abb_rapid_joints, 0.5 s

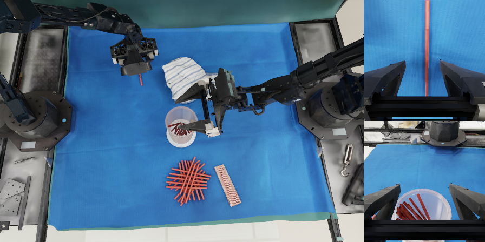R joints 6 6 44 0 -35 0, -44 16 174, -9 96 -25, 100 10 0, 67. L joints 34 17 24 -1 48 114, 207 156 27, 0 -1 -100, -18 98 -1, 47. Camera -271 28 795, 32 -2 -95, -4 -100 1
T_ROB_R: MoveAbsJ [5.7,5.9,44.0,0.3,-35.4,0.0], vmax, fine, tool0;
T_ROB_R: g_MoveTo 66.6;
T_ROB_L: MoveAbsJ [34.2,17.1,24.2,-0.7,48.1,113.9], vmax, fine, tool0;
T_ROB_L: g_MoveTo 47.1;

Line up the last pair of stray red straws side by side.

T_ROB_R: g_MoveTo 67.3;
T_ROB_L: MoveAbsJ [34.4,18.3,24.5,-0.9,47.6,114.3], vmax, fine, tool0;
T_ROB_L: g_MoveTo 45.6;
